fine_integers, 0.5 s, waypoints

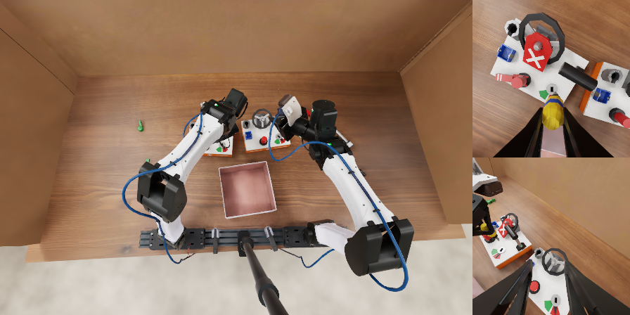R 392 -111 244, 67 57 -47, 69 -72 10, 39. L 368 82 161, 26 12 -96, 44 -90 1, 23. Camera 31 33 899, 31 -1 -95, -2 -100 0
39184,-11132,24438,-22609,-9864,-14113,3946,36790,8239,16052,-29716,-6956,-4349,2290

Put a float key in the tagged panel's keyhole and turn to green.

39188,-11131,24452,-22635,-9840,-14108,4006,36465,8464,12095,-28798,-7236,-3862,0
